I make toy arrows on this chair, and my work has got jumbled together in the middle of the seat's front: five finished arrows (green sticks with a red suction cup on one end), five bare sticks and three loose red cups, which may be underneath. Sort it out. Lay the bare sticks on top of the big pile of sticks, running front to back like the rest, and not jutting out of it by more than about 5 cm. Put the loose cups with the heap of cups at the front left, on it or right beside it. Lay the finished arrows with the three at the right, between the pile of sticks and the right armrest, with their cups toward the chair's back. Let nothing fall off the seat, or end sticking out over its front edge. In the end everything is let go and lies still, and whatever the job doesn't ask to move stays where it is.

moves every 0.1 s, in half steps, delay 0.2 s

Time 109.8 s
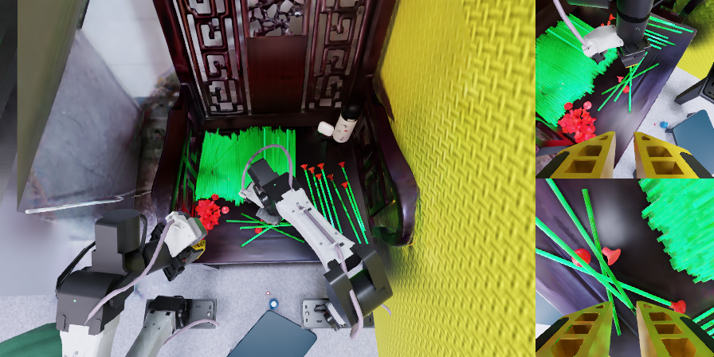C569 R499705301493600505551499586018 L458657275559571539557497418013

R526510485501436504500
R528516484501446504500
R526518485501458504500
R519516485499472506500
R505520486496480505500
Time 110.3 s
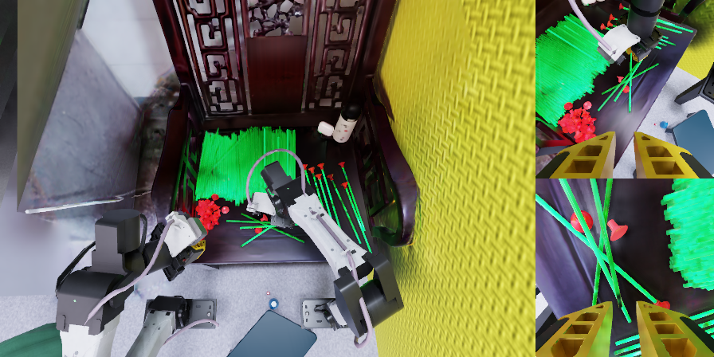C569 R506706299492600505520496598018 L458657275559571539557497418013

R495522486494486505500
R492526486492490506500
R489528486491492504500
R488532484491492504500
R488534484490494503500
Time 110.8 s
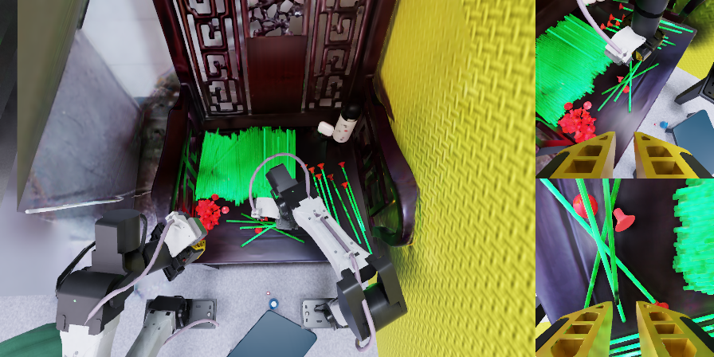C569 R508708298492599506510495599018 L458657275559571539557497418013

R491538482487494503500
R491534482487494503500
R491528482488494504500
R489524483490494503500
R489522483490494503500
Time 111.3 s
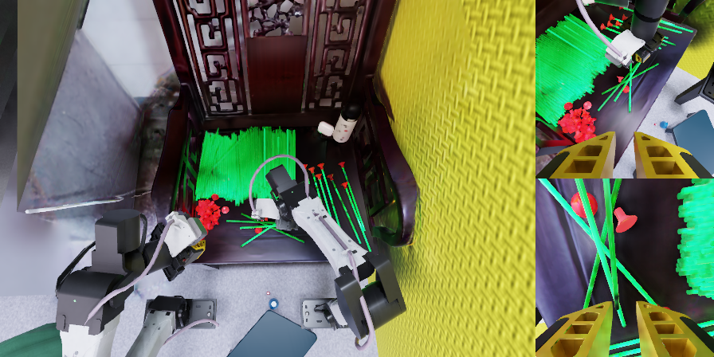C569 R508710298492600506510495599018 L458657275559571539557497418013

R491522484490496503500
R491522484490496503500
R492520486492496503500
R494512492495496504500
R496504495
hold
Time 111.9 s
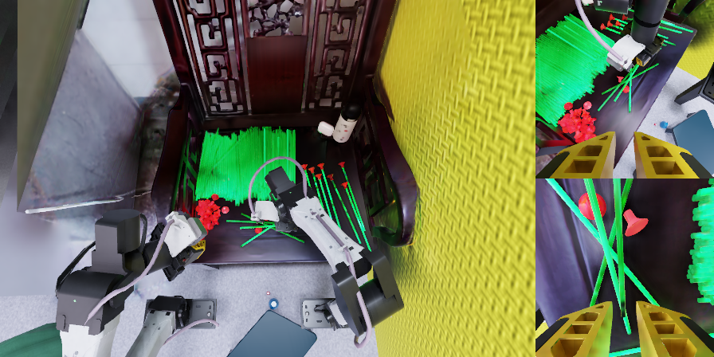C569 R507713297491600502508499600018 L458657275559571539557497418013

hold
hold
hold
R511508504499504498500
R519516508499508498500
R519522505499506498500
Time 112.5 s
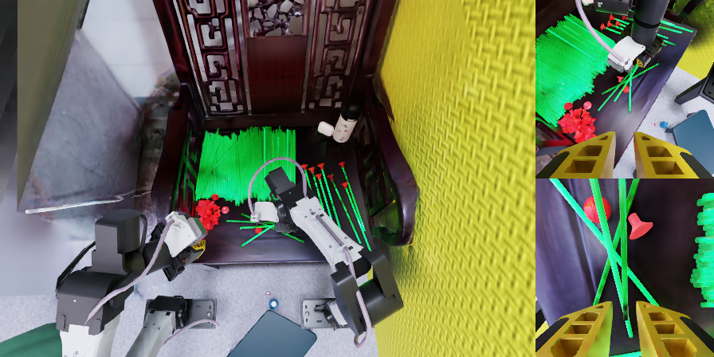C569 R506713296490599501507500600018 L458657275559571539557497418013

R518526504
R514526502
R511524501
R511518501
R506512501500502500500
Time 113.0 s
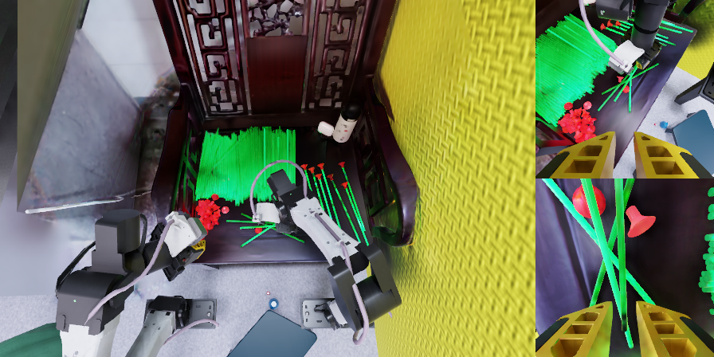C569 R507718296490599501508500600018 L458657275559571539557497418013

R500510500500500500500
R496508498500498500500
R496506498
R497506500
R498508501
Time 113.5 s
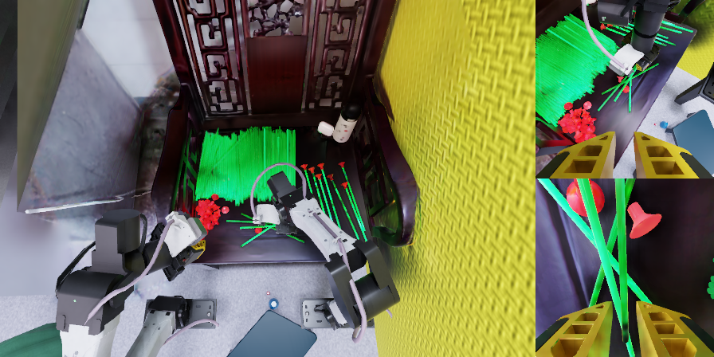C569 R507721296490599501508500600018 L458657275559571539557497418013

R497506500
R499504498
R499504498
hold
hold
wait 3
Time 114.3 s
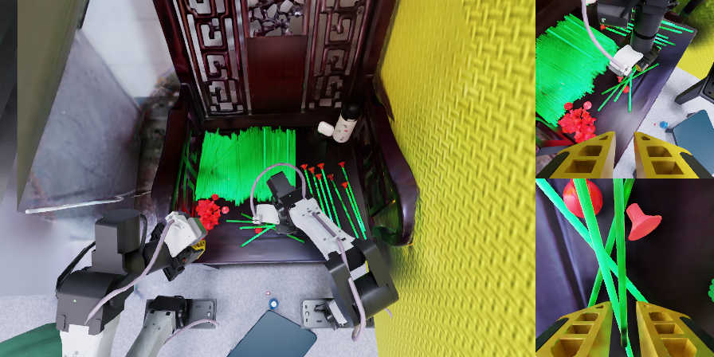C569 R507721296490599501508500600018 L458657275559571539557497418013

hold
hold
hold
R501496502502500499482
R501496502502500499482
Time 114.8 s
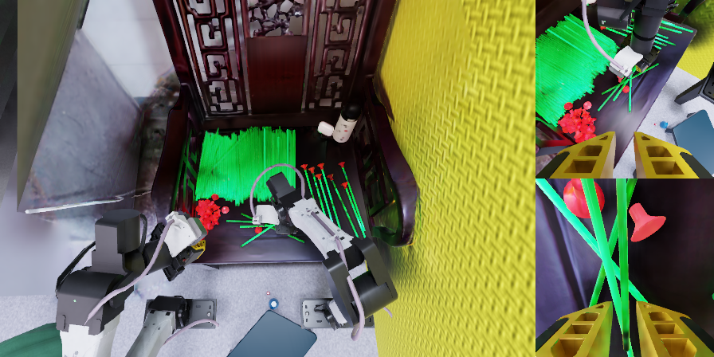C569 R507722296490599500508500600018 L458657275559571539557497418013

R501496502502500499494
R501496502502500499495
hold
hold
R497472512507500502496
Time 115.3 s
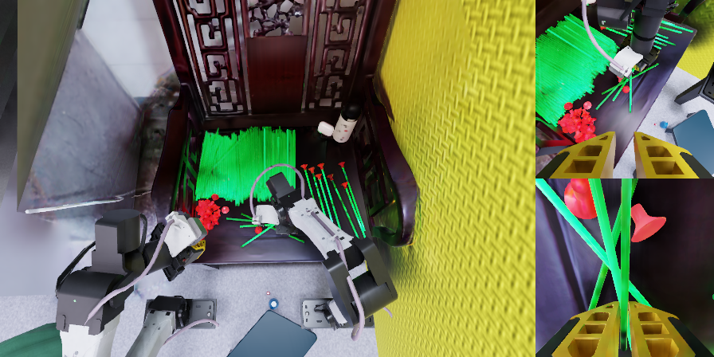C569 R507722296490599500507500600005 L458657275559571539557497418013

R490450523512500506496
R489430526515500506496
R489414526515500506496
R493432518510500503496
R497456510504500502496
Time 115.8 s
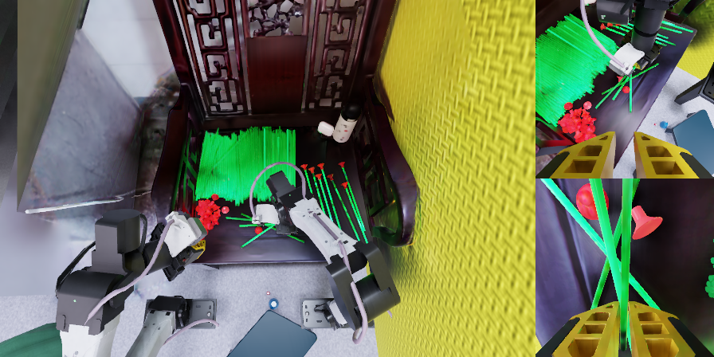C569 R506716296489599502507499600005 L458657275559571539557497418013

R501476502500500500496
R500480503500500500496
R497480510
R494480515507500502496
R494480515507500502496
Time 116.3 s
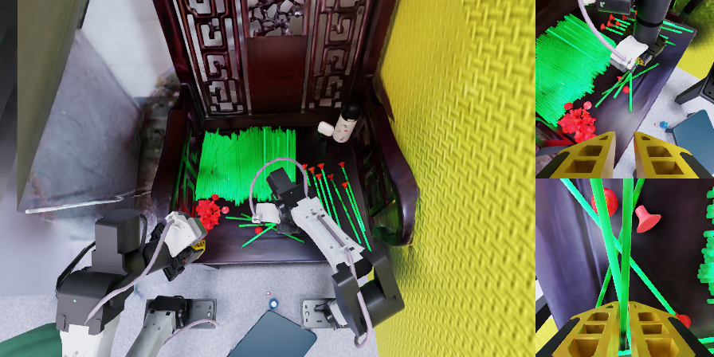C569 R507713294491600498507502600005 L458657275559571539557497418013

R494480515507500502496
R495480516507500502496
R497486512
R498490507
R501494504
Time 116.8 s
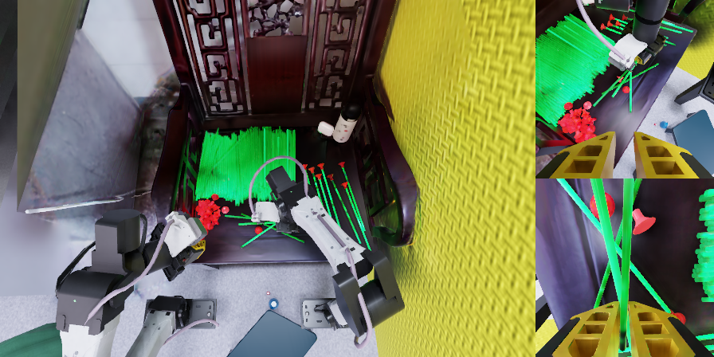C569 R507711296490600500507501600005 L458657275559571539557497418013

R500494503
hold
hold
hold
hold
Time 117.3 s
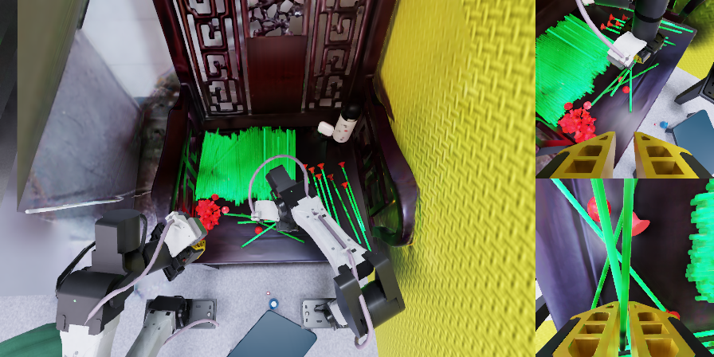C569 R507710296490599501507500600005 L458657275559571539557497418013

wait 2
R495486516503514500496
R490470533505526504496
R497470542504542502496
R509482541500552500496
R514494537496560498496
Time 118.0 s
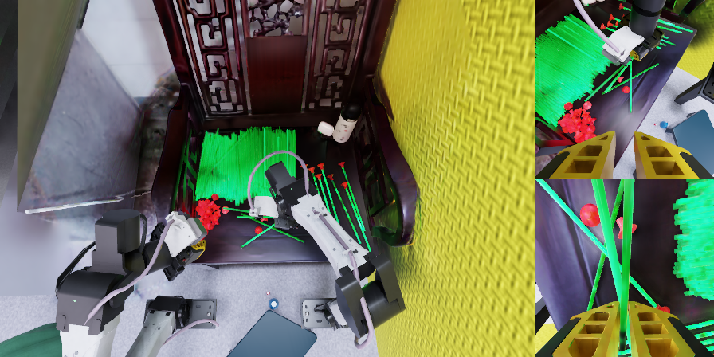C569 R505705300488599506515496599005 L458657275559571539557497418013

R513502540493564498496
R512506541493566498496
R510508543494566499496
R509508541494568499496
R512510541493568500496
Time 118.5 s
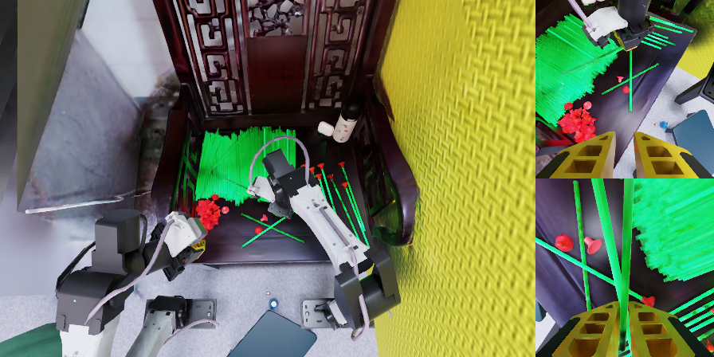C569 R504701307490599510543495590005 L458657275559571539557497418013

R511512544493568500496
R511514544496568501496
R510516546496568501496
R510518546496568501496
R511522547496568501496
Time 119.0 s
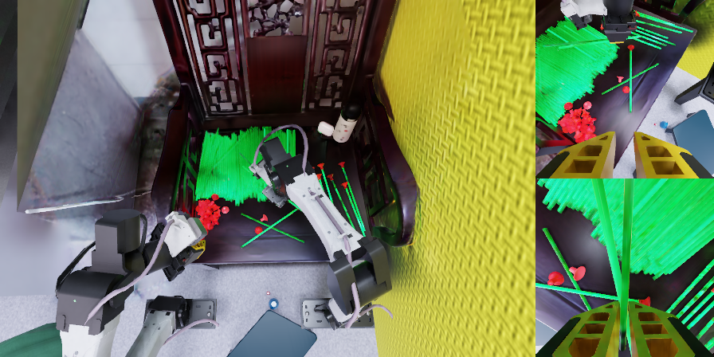C569 R503698315492599514573496568005 L458657275559571539557497418013

R512524546497568502496
R512528546497568502496
R512528546497568502496
R511534547498568504496
R512538546498568504496
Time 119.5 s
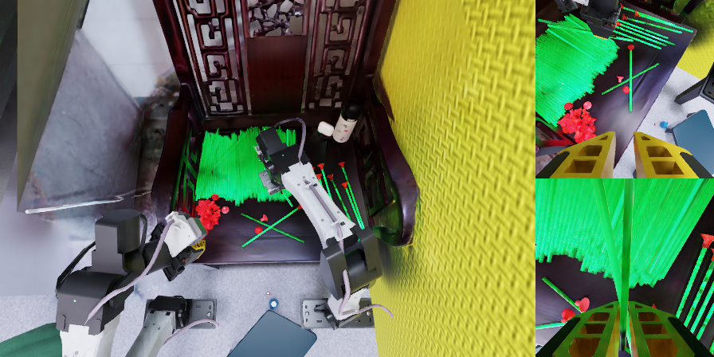C569 R502698323495598517593499537005 L458657275559571539557497418013

R517560535496562501496
R519576528494552499496
R522572516490538497496
R524574505489526496496
R524574499491518494496
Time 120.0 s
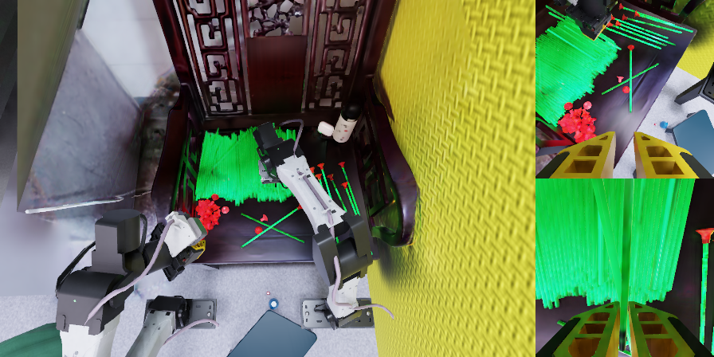C569 R501703331497598520600502504005 L458657275559571539557497418013

R524576495491512494496
R526572491490510493496
R520566490490508493496
R516562488490506493496
R513560487490504493496
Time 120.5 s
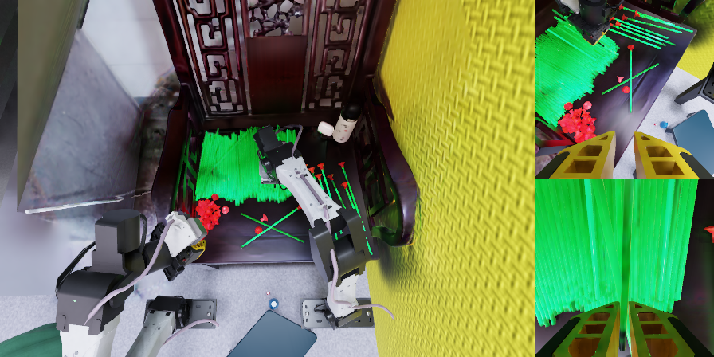C569 R501708331497598521600503500005 L458657275559571539557497418013

R509560486488504491496
R508560484490502493496
R506560485490502493496
R508556484490502493496
R508550484490502493496
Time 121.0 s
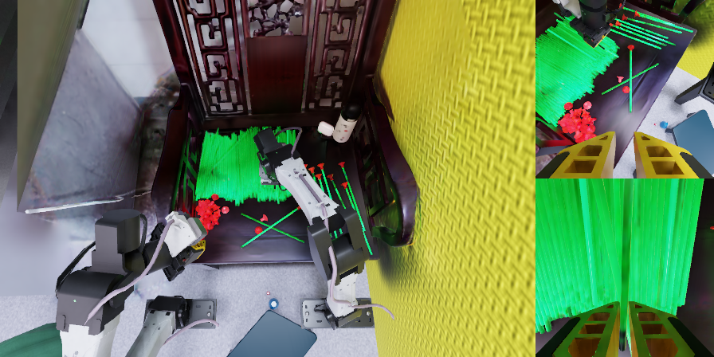C569 R501711332497598520600503499005 L458657275559571539557497418013

R511548484490502493496
R512548486490504493496
R512548486490504493496
R512548486490504493496
R510540487491502494496
R505522494
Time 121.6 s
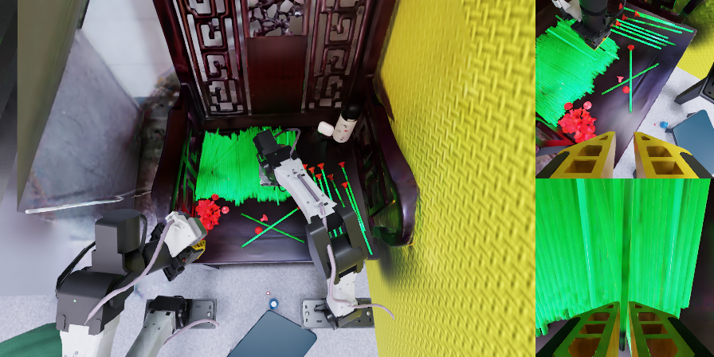C569 R501714331498598519600502499005 L458657275559571539557497418013

R502504499
hold
hold
hold
R500500500500500500520
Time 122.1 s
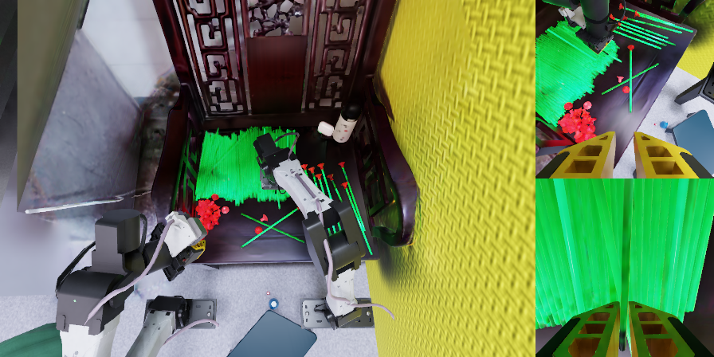C569 R502718329500599516600500498005 L458657275559571539557497418013

R500500500500500500520
R500500500500500500513
hold
hold
hold
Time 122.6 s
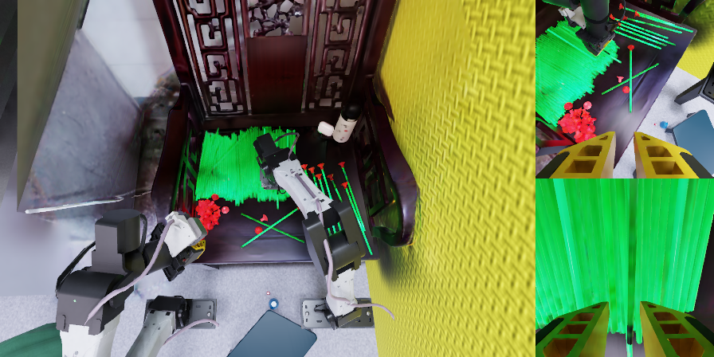C569 R502718329500599516600500498024 L458657275559571539557497418013

R497470510507500502500
R492440519512500506500
R493424510512502506500
R492408503512506506500
R494422482509520508500
R496442465504534509500
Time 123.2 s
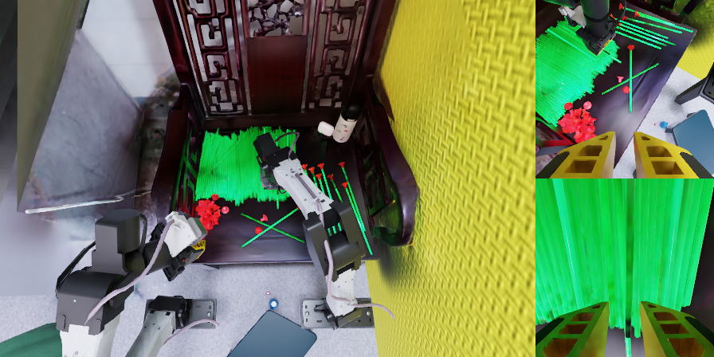C569 R503715328501599514600499497024 L458657275559571539557497418013

R498460451500546510500
R503476442496552511500
R501480446496554511500
R500476447497556512500
R497476447497556512500
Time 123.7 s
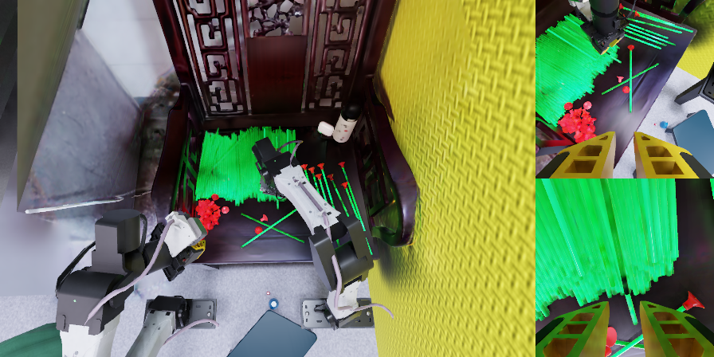C569 R503711319502599512596501473024 L458657275559571539557497418013

R496478445497556512500
R495484444496556511500
R493488442494556512500
R495494444494558512500
R494496446494558512500
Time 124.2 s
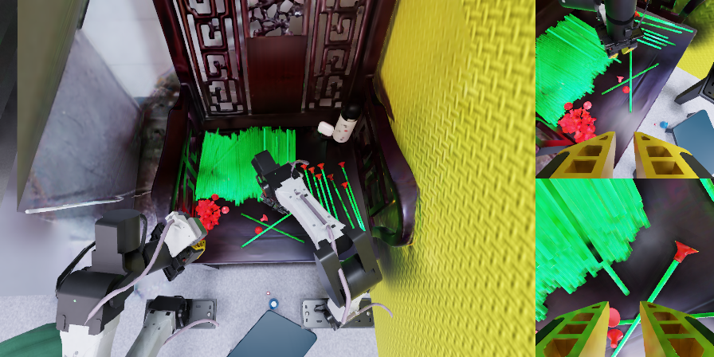C569 R504711309504600508582502442024 L458657275559571539557497418013

R494506452496556511500
R491514459497554510500
R489520473497538510500
R491520484498522507500
R492518493499512506500
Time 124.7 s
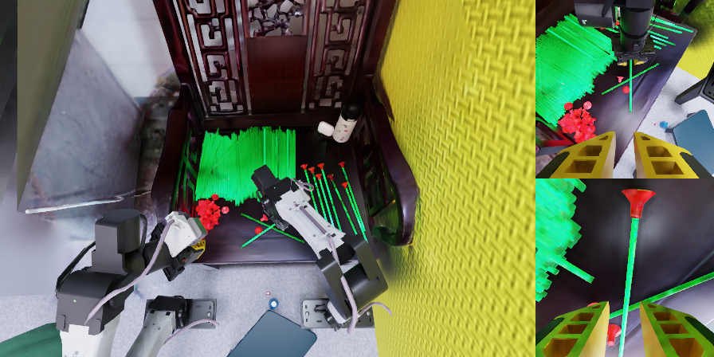C569 R505717299504600502559499419024 L458657275559571539557497418013

R492518493498506504500
R494520492495502504500
R494514492494500502500
R494514492
R495514494
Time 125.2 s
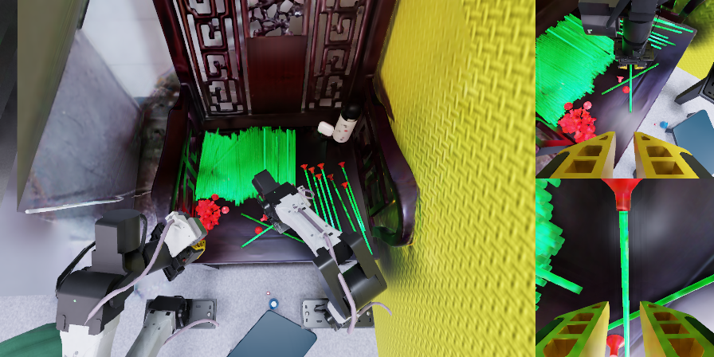C569 R504720299503600503555501416024 L458657275559571539557497418013

R495518494
R494520492
R494516492
R495510494
R495504494
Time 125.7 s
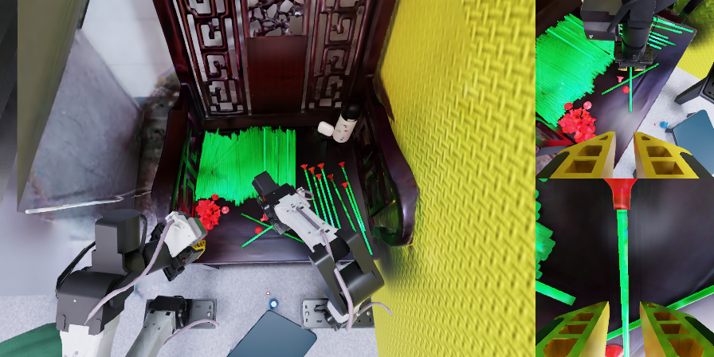C569 R504723299503600502555500416024 L458657275559571539557497418013

R494502495
R494502495
R494502495
R494502495
R496500495
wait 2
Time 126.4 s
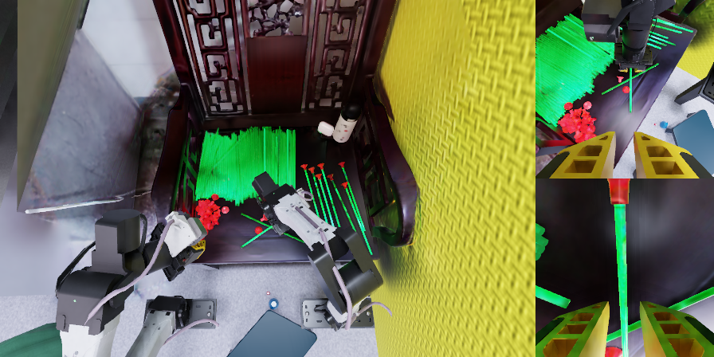C569 R504724298502600501555500416024 L458657275559571539557497418013

hold
hold
R500500500500500500477
R500500500500500500477
R500500500500500500494
